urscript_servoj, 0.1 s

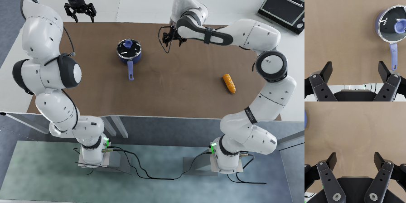R joints -31 44 83 -92 -44 100 49, 553 -62 187, 3 5 -100, 14 -99 -5, 79. L joints -2 2 2 -86 -2 88 3, 562 437 343, -3 -3 -100, 0 -100 3, 88. Camera -245 23 1077, 42 3 -91, 5 -100 -1
servoj([-0.5328, 0.7680, 1.4477, -1.6027, -0.7733, 1.7420, 0.8591]) # right
rq_move(26) # right
servoj([-0.0381, 0.0378, 0.0410, -1.5097, -0.0325, 1.5371, 0.0603]) # left
rq_move(0) # left

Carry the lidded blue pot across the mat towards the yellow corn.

servoj([-0.4073, 0.7778, 1.3964, -1.5248, -0.7876, 1.7290, 0.8960]) # right
rq_move(24) # right
